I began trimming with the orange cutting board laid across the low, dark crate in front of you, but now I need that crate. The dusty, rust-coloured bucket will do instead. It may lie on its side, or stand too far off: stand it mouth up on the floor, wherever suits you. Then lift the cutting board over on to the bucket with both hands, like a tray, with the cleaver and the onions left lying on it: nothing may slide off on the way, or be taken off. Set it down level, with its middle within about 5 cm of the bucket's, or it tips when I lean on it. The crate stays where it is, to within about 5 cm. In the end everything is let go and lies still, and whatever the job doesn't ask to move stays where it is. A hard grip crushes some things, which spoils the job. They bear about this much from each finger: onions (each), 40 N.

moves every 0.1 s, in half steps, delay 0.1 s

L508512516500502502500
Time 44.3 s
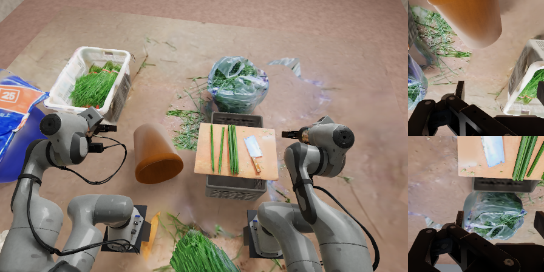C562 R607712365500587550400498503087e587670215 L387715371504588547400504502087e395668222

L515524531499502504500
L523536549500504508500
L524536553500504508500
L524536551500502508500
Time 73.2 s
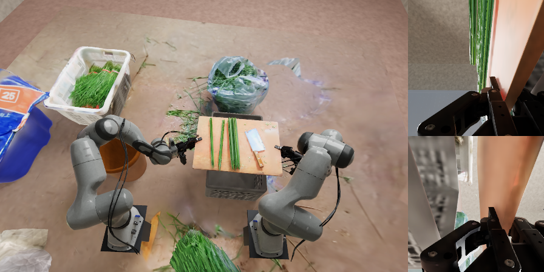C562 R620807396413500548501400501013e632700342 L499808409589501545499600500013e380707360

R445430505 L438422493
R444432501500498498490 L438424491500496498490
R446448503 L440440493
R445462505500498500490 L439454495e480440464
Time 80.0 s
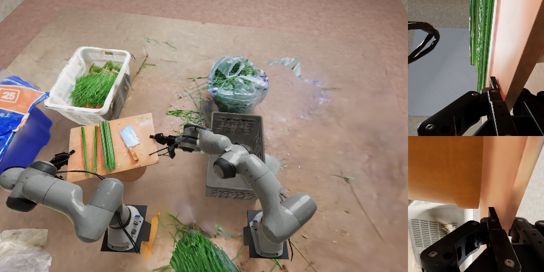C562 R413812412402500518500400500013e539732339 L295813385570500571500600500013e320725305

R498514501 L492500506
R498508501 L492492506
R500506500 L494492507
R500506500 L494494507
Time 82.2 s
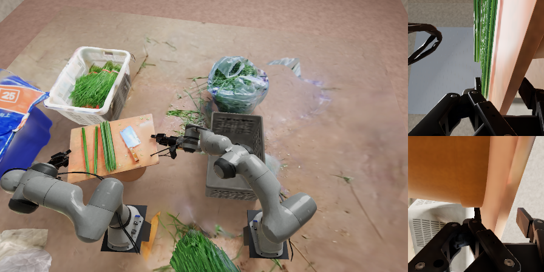C562 R417813412402499518501400500049e541731340 L290812382569499572501600501050e319729303

R532510485 L482510481
R522510485 L488510489
R520510484 L490512489
R526510488 L485510484
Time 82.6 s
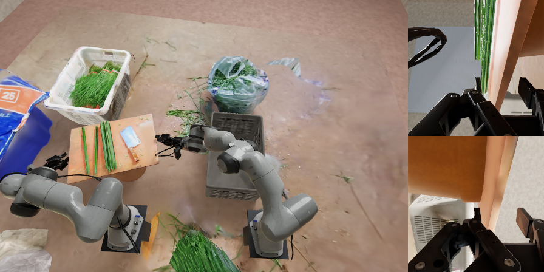C562 R423813411402499518501400500049e544726343 L286812378570499572501600501050e319732300

R523510491 L487510484
R511510488 L494510492
R507510487 L497510495
R511510488 L497510495
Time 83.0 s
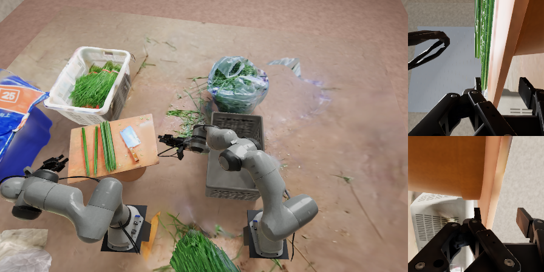C562 R427812410402499518501400500049e546723345 L283812375570499572501600501050e319735298

R517510490 L494512492
R515510489 L494512492
R507510489 L497510495
R500510490 L502510500
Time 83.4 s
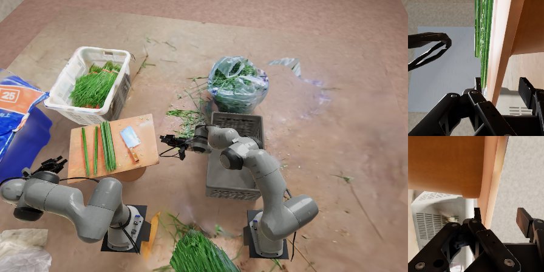C562 R430812410402499518501400500049e547721345 L281813373570499572501600501050e319737297

R498512491 L505510503
R498510491 L505510503
R498510491 L505510503
R498510491 L505510503
R499508496 L503508505
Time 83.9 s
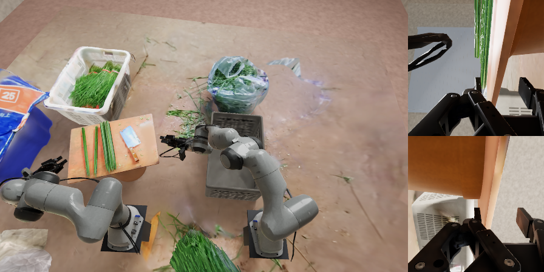C562 R430813409402499518501400500049e547721345 L281813373570499571501600501050e319738297

R499504498 L501504502
hold
hold
hold
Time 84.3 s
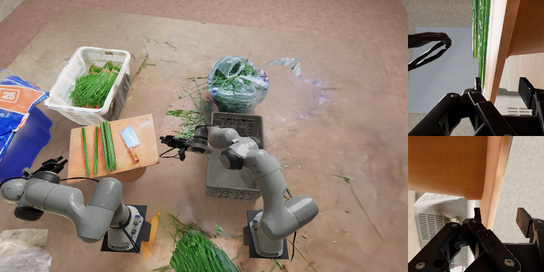C562 R430814409402500518500400500049e547721345 L282814373570500571500600500050e319738297

hold
hold
hold
hold
